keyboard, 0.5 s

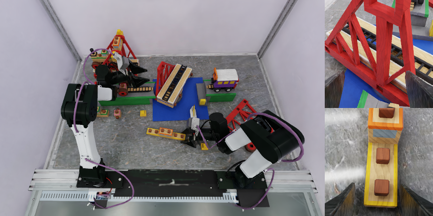R 72 829 302, -93 34 14, 15 0 99, 44. L -104 685 575, 97 -9 24, 25 0 -97, 60. Camera 850, -3 87 49, 100 3 0

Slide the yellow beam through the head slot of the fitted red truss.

-
